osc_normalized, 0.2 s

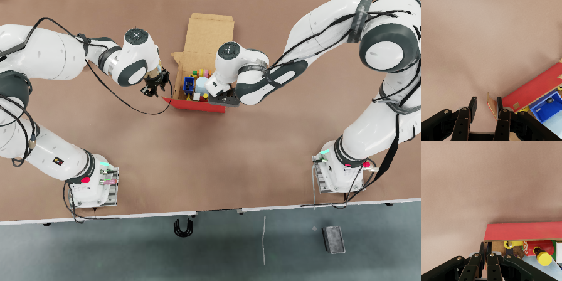R 264 -64 80, -1 0 -100, 18 98 -1, 6. L 306 219 121, 0 0 -100, 68 -73 0, 36. Camera -255 16 1139, 31 0 -95, -6 -100 -1

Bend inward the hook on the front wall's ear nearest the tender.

[0.000, 0.000, 0.000, 0.000, 0.000, 0.000, 1.00, 0.014, 0.008, -0.072, 0.009, 0.031, 0.024, 0.57]
